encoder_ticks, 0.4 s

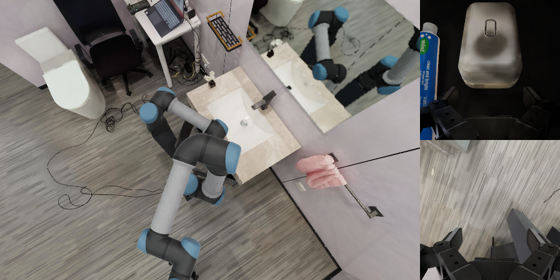R joints -320 -108 117 -99 -90 16, -187 -580 805, 0 -1 -100, -40 92 -1, 85. L joints -240 10 74 -161 -52 -112, 497 -50 30, 44 47 -77, 72 -69 0, 85. Camera 62 -388 1848, 15 25 -96, 86 -51 0
-1594,816,3381,920,1024,2233,85,-688,2163,2896,218,1456,777,85

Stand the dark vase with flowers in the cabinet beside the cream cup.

-1594,816,3381,920,1024,2233,85,-730,2159,3017,45,1538,777,85
